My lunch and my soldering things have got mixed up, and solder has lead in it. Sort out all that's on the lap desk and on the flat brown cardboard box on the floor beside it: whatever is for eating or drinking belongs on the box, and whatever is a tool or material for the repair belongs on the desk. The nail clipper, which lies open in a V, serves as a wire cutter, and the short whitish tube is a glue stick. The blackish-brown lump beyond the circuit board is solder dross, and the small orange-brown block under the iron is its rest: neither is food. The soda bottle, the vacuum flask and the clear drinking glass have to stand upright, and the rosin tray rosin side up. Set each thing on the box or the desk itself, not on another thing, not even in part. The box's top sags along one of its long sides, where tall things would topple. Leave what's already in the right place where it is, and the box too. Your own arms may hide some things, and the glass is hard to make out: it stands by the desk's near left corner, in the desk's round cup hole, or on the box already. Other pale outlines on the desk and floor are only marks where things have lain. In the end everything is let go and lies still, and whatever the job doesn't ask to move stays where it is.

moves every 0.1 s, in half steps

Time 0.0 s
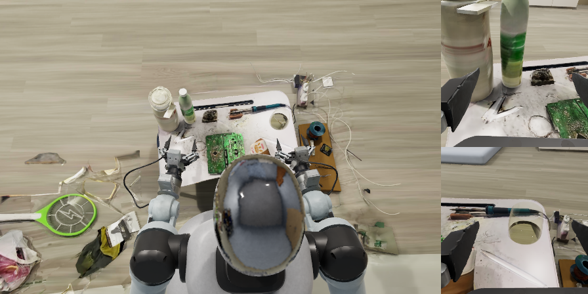C571 R564775356483529594598500517092e596747196 L463773354514527595599496487093e441747191

R511510505498500499500 L485498493500496504500
R520518509496500498500 L470496489501490507500
R543538522490502498500 L441488475500480504500
R559552529487502499500 L419484465500472500500e487462466
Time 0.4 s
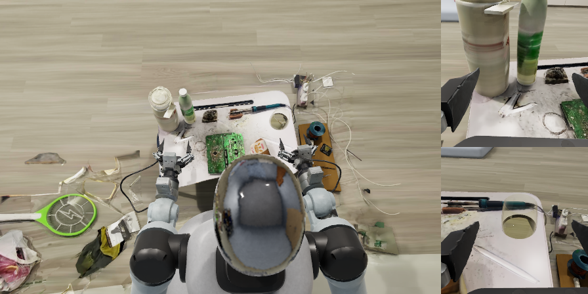C571 R569780359484534593599501517092e598748200 L454772350503527596600499497093e443744188

R579568538486502496500e542514548 L397480456502464501500e485454460
R591580541483502494500e549514557 L388480451501462503500
R597586544480500495500 L383480449500462500500
R597584544480502495500 L381476448500460500500e502466472
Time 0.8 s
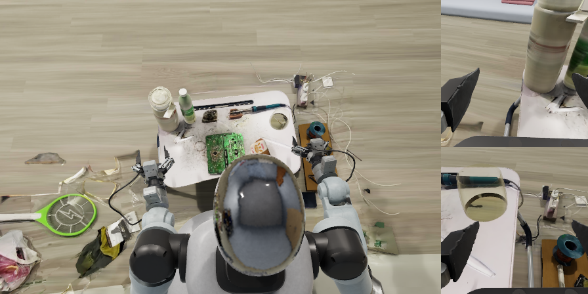C571 R586796367485545588599501517092e607751211 L430768340476527593597499525093e445737180

R597588544480502495500 L397480456500466500500e481470483
R589592545480500495500 L421482466502474501500
R588598544480500495500 L445486477502482501500
R578604542479500497500 L462492483500488500500e472486498
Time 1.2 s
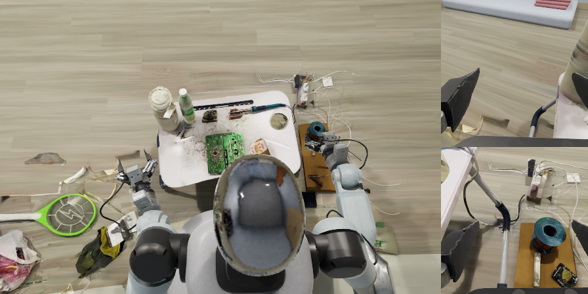C571 R603814376486557581598500517092e614753225 L415766334460527588591499542093e444734178

R570606539479500497500 L480494491500494500500e453482501
R566606539480500495500 L498496499
R556590532482500496500 L504500500
R548576526486500498500
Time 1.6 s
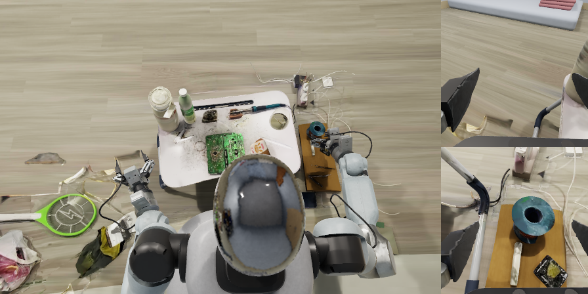C571 R615833383487567573598500518092e618755241 L413765333459527587590499543093e438732178

R534552518490500498500 Le472492505
R521538512492500499500e510494535 Le467490505
R508518506e509494519
R505504502
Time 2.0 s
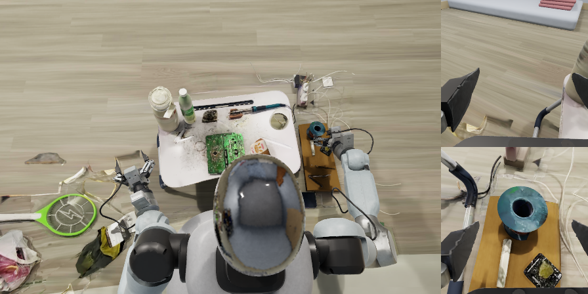C571 R619839385487571569598500518092e619754248 L413765333458527587590500543093e435730179

hold
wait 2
R497510512
R494522524
R489540534
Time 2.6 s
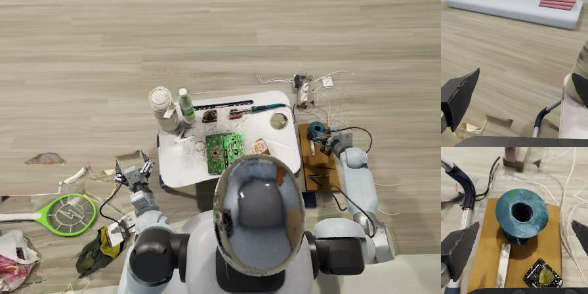C571 R618842388487570570598500518092e617755252 L413765333459527587590500543093e435730179

R489556539
R491556533
R495548526
R498536519
